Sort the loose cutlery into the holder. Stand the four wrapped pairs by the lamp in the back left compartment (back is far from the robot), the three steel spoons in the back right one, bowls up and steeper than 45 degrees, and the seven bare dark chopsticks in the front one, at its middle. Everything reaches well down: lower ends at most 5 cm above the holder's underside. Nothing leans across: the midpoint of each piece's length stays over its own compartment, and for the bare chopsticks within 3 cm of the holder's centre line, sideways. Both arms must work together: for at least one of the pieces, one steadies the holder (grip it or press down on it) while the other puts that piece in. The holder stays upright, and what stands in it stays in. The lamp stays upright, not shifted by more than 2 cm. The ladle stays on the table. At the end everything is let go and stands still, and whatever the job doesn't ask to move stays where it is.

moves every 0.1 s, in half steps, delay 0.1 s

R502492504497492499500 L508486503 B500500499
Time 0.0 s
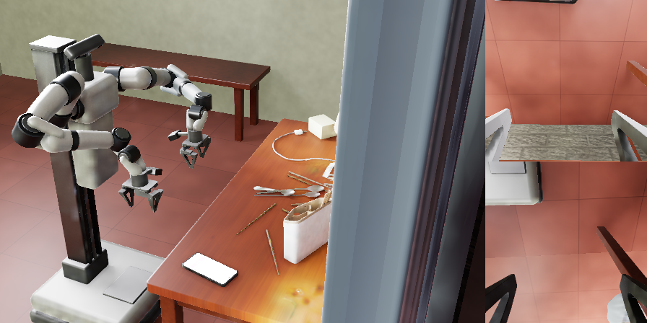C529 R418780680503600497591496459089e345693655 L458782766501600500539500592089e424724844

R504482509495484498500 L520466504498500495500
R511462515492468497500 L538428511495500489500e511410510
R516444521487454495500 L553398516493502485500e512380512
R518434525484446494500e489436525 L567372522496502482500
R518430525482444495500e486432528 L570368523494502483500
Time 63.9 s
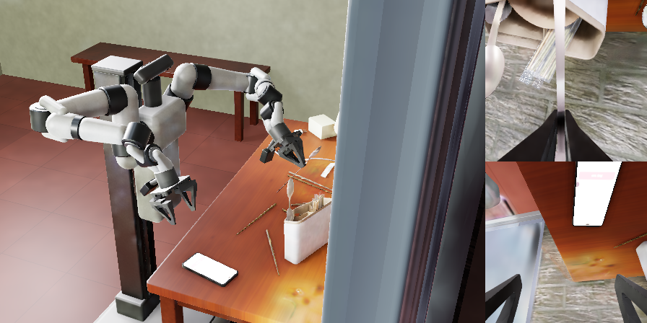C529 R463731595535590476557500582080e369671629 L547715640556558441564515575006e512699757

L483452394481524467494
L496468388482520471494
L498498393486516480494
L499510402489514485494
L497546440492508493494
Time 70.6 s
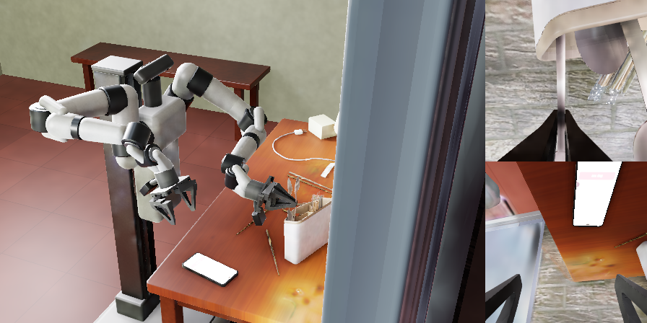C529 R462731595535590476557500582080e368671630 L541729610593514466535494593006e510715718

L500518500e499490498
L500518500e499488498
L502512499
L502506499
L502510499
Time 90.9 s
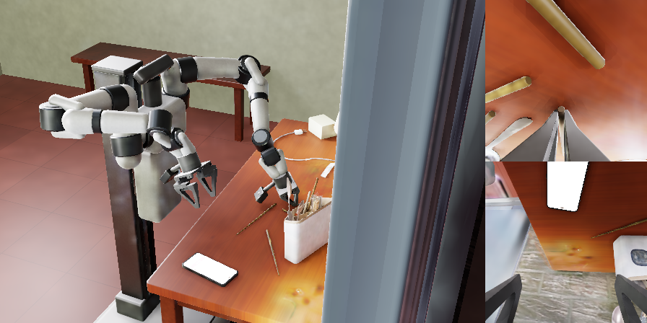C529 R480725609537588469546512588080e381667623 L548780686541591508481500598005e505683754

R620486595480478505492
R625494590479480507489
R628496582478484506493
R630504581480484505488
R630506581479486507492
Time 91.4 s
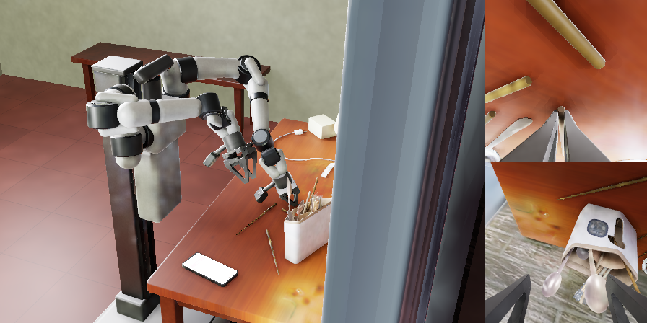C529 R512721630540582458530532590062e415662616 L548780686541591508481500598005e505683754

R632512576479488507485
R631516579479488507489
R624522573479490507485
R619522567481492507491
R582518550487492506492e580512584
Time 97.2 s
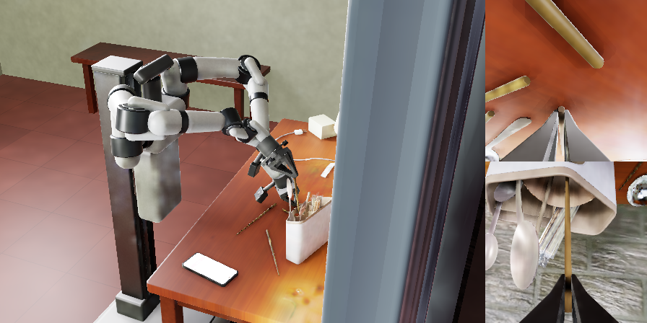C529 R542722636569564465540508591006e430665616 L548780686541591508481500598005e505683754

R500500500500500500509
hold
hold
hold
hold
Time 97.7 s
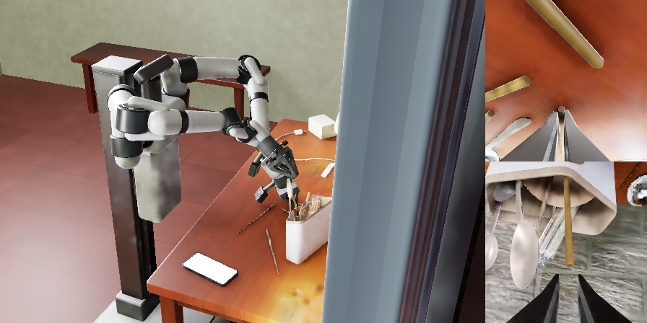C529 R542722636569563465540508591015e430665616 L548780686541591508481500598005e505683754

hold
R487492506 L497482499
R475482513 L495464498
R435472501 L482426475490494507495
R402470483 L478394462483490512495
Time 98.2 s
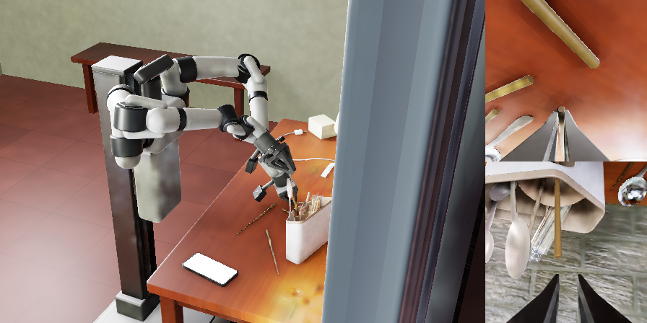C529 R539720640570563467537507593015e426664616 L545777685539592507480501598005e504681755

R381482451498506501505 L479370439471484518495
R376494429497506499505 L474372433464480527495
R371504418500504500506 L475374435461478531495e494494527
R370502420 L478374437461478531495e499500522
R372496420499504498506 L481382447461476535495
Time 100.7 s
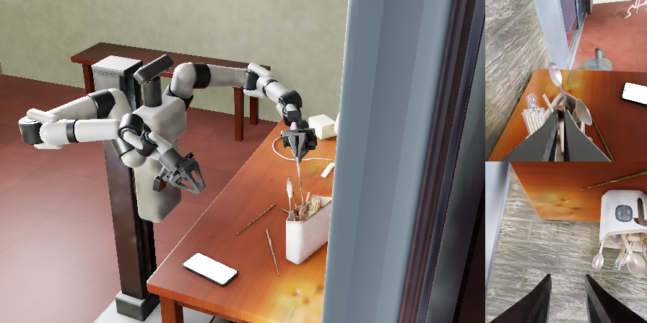C529 R474719611570563466538507592028e357684638 L543713637490534406403518517005e509696763

L502548499e504538500
L501518497
L503498497
L500486496
L500488496
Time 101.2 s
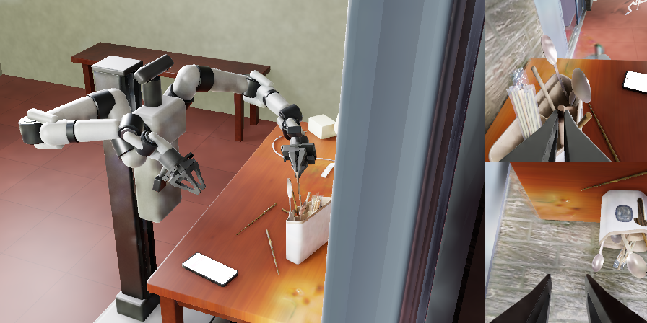C529 R474719611570563466538507592028e357684638 L543723638490534407403516517005e510702764

L503490497
L503490497
L501490497
L499492498
L501494497
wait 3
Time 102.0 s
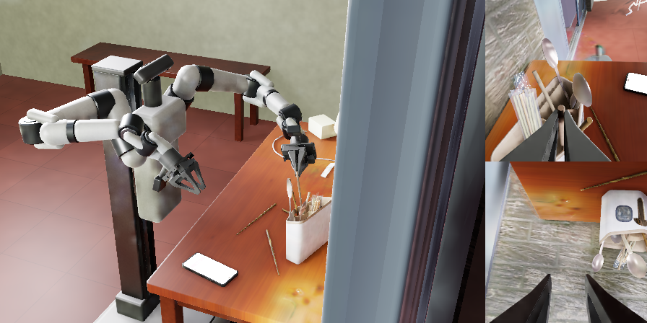C529 R474719611570563466538507592028e357684638 L543722637490534406403517517005e510702763

hold
hold
L501500502500498500514
L501500502500498500510
L498500501503500501508
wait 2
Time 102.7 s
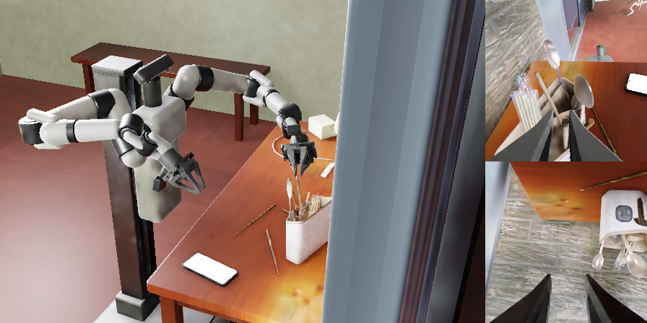C529 R474719611570563466538507592028e357684638 L543722637491533406403518516014e510702763

L499504503
L501490513
L502476523
L504480538509512485500
L508494547518522472500
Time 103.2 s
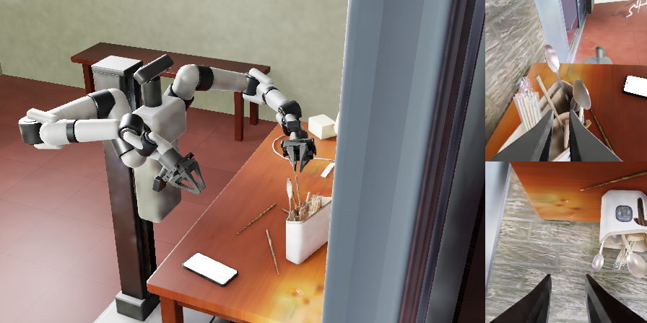C529 R474719611570563466539507592028e357684638 L543719639489534407403519518014e509700765

L511522543523528463500
L513538534523530459500
L510548531525532458500
L506552528528534459500
L506550528528534459500
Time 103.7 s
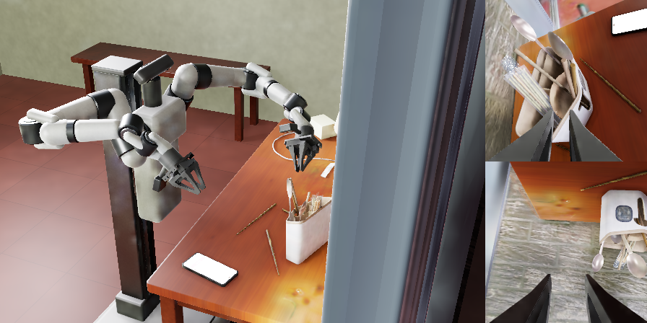C529 R474719611570563466539507592028e357684638 L546726649483557420423543548014e508696766

L504548524526534460500
L502550523526534460500
L503550525526534460500
L503548527528534459500
L505548526528534459500
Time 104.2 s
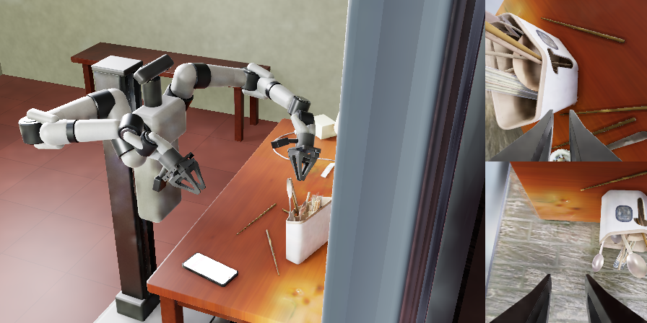C529 R474719611570563466539507592028e357684638 L548738656488579440461551576014e509696764

L507548525528534459500e507510490
L508550527528534459500e506512493
L505552526527534462500
L503550525527534462500
L501552526528534459505
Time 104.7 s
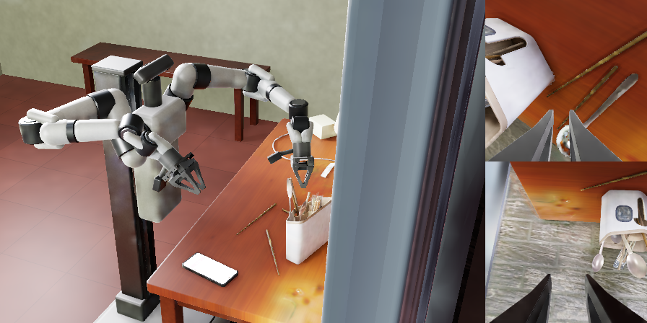C529 R474719611570563466539507592028e357684638 L551750663507592462505538593014e509697763

L503548525526536460505
L504546523524534461500
L507546521524532461500
L508564512519528469500
L513582505512520479500
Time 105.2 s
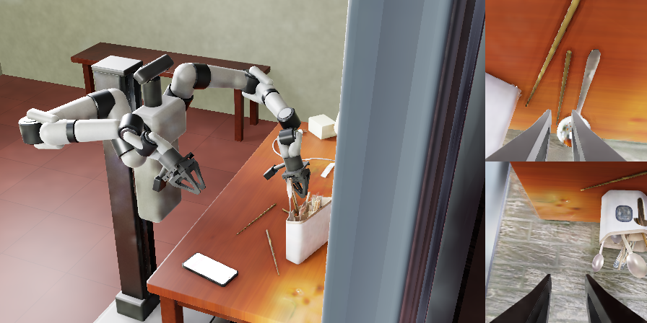C529 R474719610570563466539507592028e357684638 L553762670533592479541506591018e509698762

L505580498507510492500e508554488
L500562496e507548490
L502528495
L501506497
L504498498
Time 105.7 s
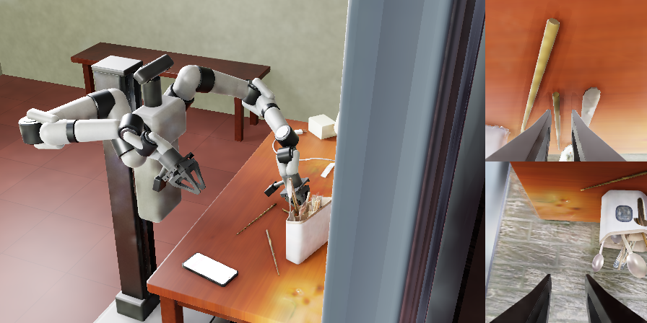C529 R474719610570563466539507592028e357684638 L554776670537591481547500588018e510707760

hold
hold
L501502497
L500506496500502500500
L500510496
L499508494
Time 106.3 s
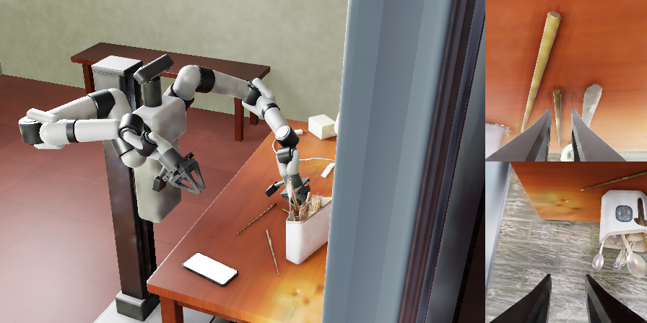C529 R474719610570563466539507592028e357684638 L555776670537591481547499588018e511707760

L496512495
L497514497
L498516501
L497512499
L497512499
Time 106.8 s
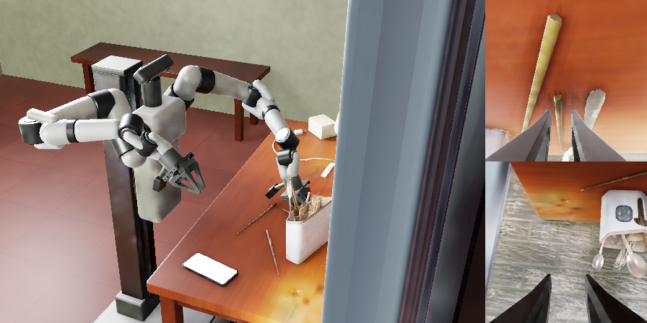C529 R474719610570563466539507592028e357684638 L555778669538591481548499588018e511709759

L497514499
L497516499
L497514499
L497512499
L500500500
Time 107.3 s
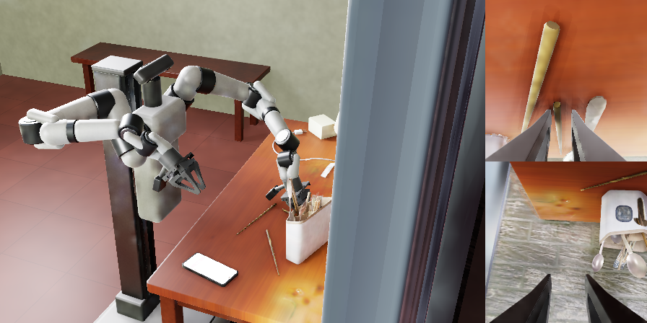C529 R474719611570563466538507592028e357684638 L555780669538591481548499588018e511709759

hold
hold
hold
L500504500500500500482
L500502500500500500482
L500500500500500500494
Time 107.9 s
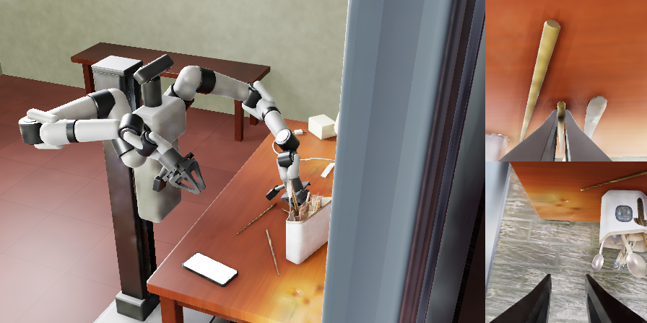C529 R474719611570563466538507592028e357684638 L555780669537591480548499588006e511709759

L500500500500500500495
L500500500500500500495
L500500500500500500495
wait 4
L494486505503500503495
L484474509506500508495
L451476529505500506495
L424486545
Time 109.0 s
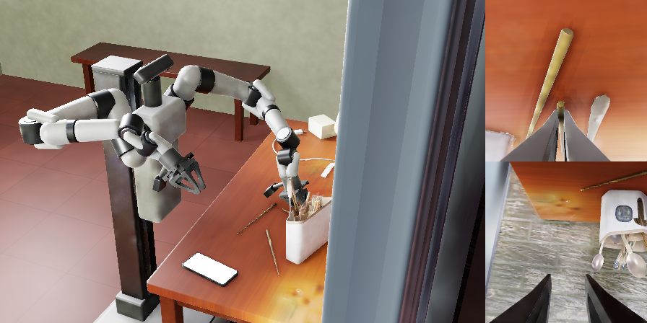C529 R474719610570563466539507592028e357684638 L551777669533592481549501587005e510707760

L406490560502500499495
L414482568502496495495
L425440534492486506495
L436402499483476516495
L465382466478468525495
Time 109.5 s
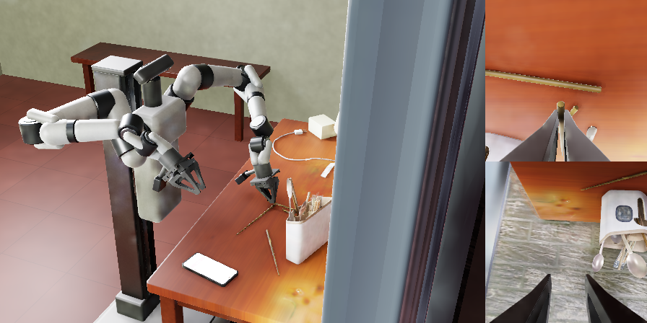C529 R474719610570563466539507592028e357684638 L527770678528594478545508589005e503698774

L466394454478466534495
L477402453478464539495
L476400452476466539495
L485396452476466539495
L492398458476468539495
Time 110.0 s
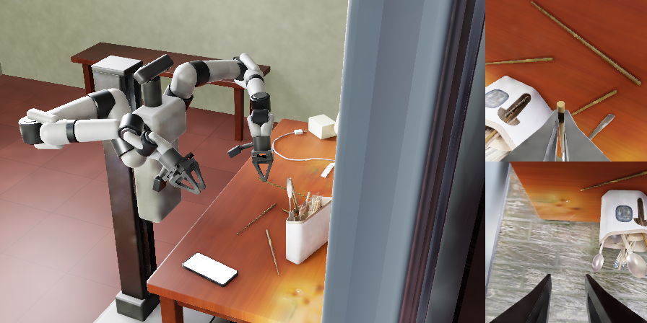C529 R474719611570563466538507592028e357684638 L520742666505593463506537593005e501689775

L501398462476468539495
L504398465475466542495
L513398470472466541495
L517400475474466540495
L526404484474466540495
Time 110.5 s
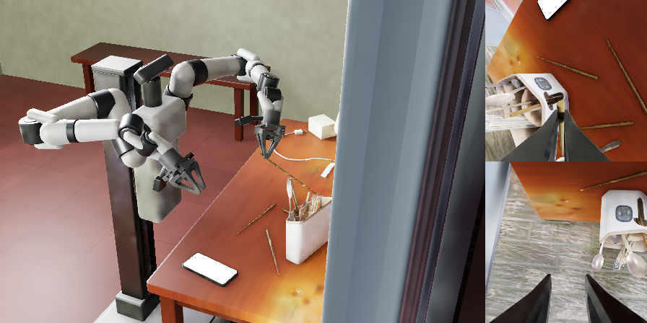C529 R474719611570563466538507592028e357684638 L521717658485580442462550578005e501685774

L530406489474466540495
L535412495474466540495
L540416502474464540495
L544428500476464539495
L544438495478468539495
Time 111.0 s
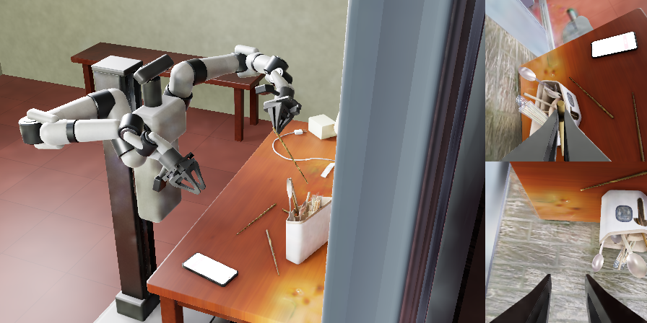C529 R474719611570563466538507592028e357684638 L529694655481556420423542548005e501683774

L541458468479472536495
L540472442480472533495
L524498417482480528495
L521516410485484524495
L508556439492494517495
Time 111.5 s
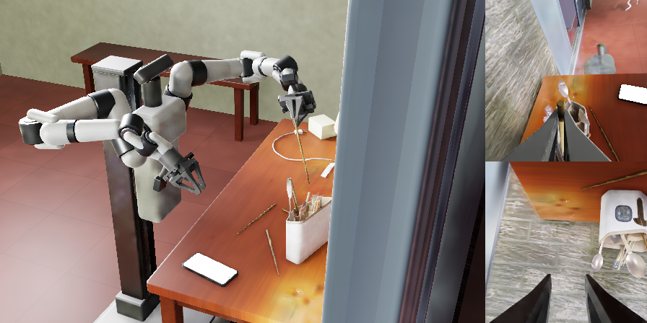C529 R475719611570563466538507592028e357684638 L541686644491536407405524518005e506687767

L498588472497500508495
L501602493
L501596497
L500594500
L501594502
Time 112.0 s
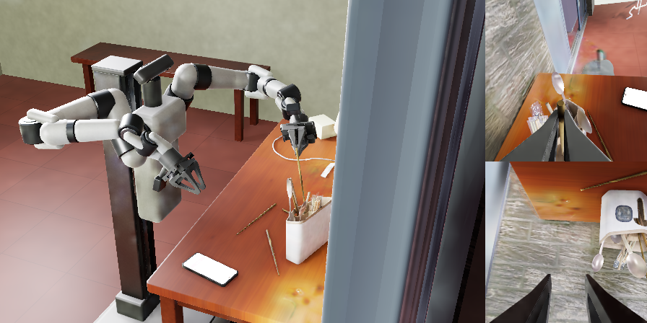C529 R474719611570563466538507592028e357684638 L542707637491533406403519516005e510698762

L501578502
L500556500
L499524498
L500504500
hold
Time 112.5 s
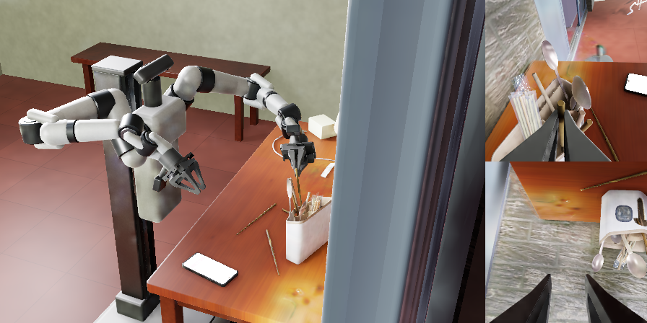C529 R474719611570563466538507592028e357684638 L542722637490534406403518516005e510705763

hold
L500498500499500498514
L499498498499500498510
L497498499500500500508
hold
hold
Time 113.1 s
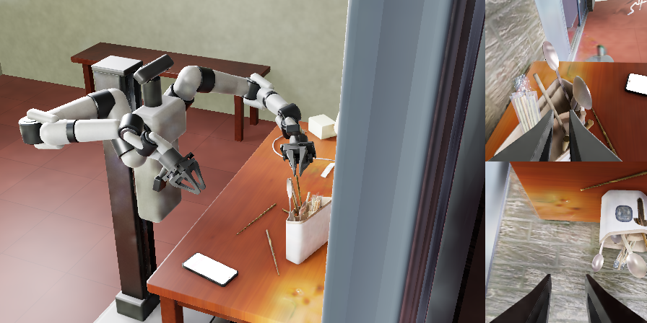C529 R474719611570563466538507592028e357684638 L543722637491533406403518516014e510705763

hold
L501488513
L502474523
L499478538507512486500
L500484548511524471500
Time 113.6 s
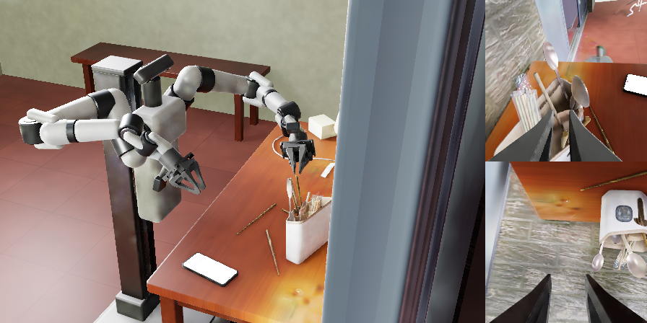C529 R474719611570563466538507592028e357684638 L542720639490534407403519517014e509704765

L494512545516532462500
L493534538519534459500
L493542534519536459500
L494548536519536459500
L494550536519536459500
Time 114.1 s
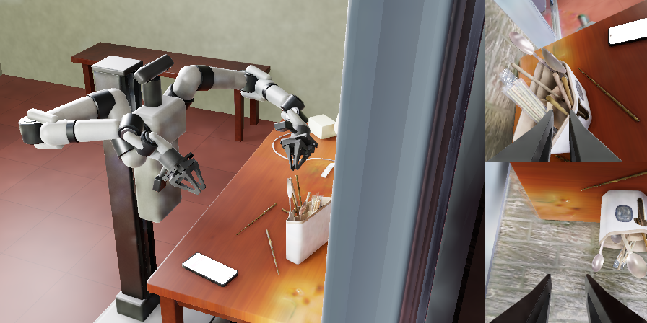C529 R474719611570563466538507592028e357684638 L541724649480551417425547547014e507700769

L492550535520536458500
L494550536521534460500
L492550536521536460500
L494550536521536460500
L494550536521536460500
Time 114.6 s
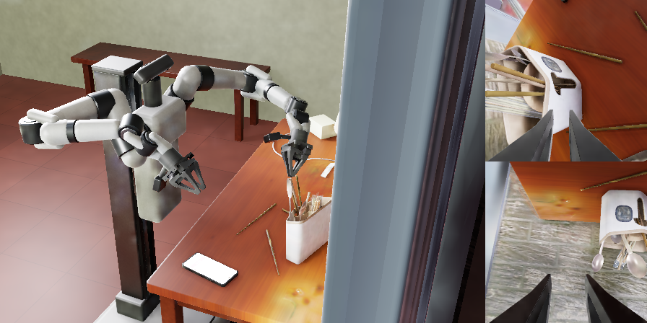C529 R474719611570563466538507592028e357684638 L540735657480572433467559573014e507700769

L492550535521536460500
L492550535520534458500
L493550534519536459500e500514504
L490546531519538459500e500516504
L496548535520534458505
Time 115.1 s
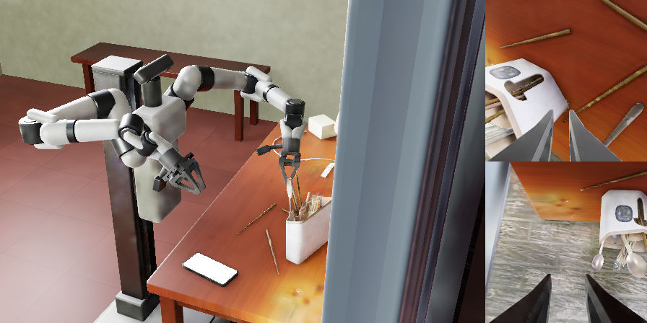C529 R474719611570563466538507592028e357684638 L538747665493587451515550585014e507701769

L492544535520534458505
L494544536519534459500
L495546533517536459500
L493548532518536461500
L491548533518534461500
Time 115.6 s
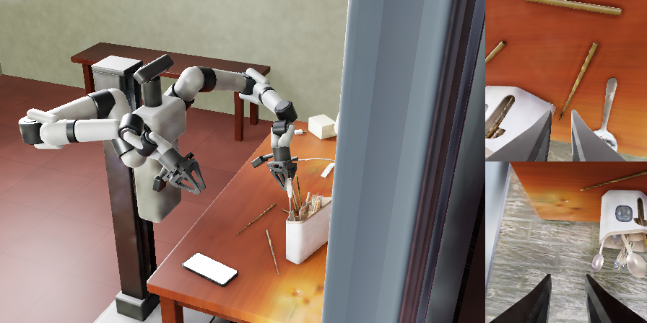C529 R474719611570563466538507592029e357684638 L538757673516592465557520580018e506704771

L496566521515526471500
L502586510511518480500
L505578502507508490500
L494558492
L496524491
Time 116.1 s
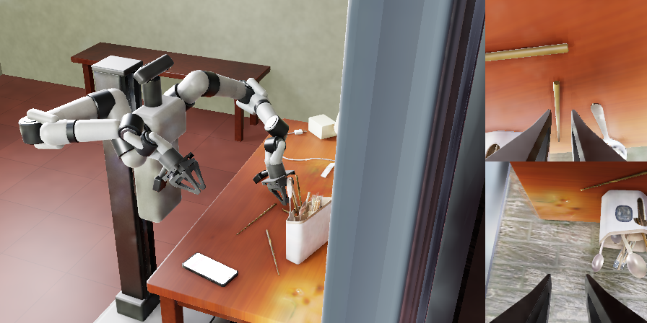C529 R474719611570563466538507592029e357684638 L539774677530591470572499570018e505713773

L498508496
Le500512500
Le500512500
hold
hold
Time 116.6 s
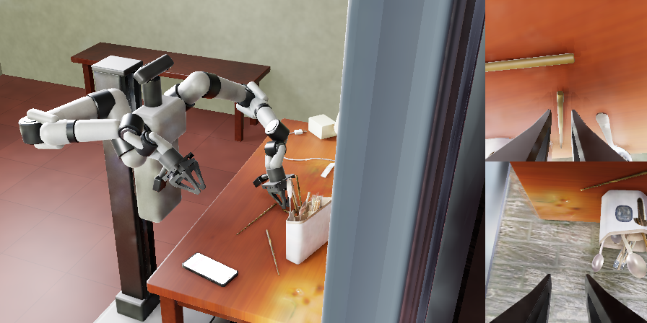C529 R474719611570563466538507592029e357684638 L539776676529591470572500569018e506716772

hold
hold
hold
L498504501
L497508499
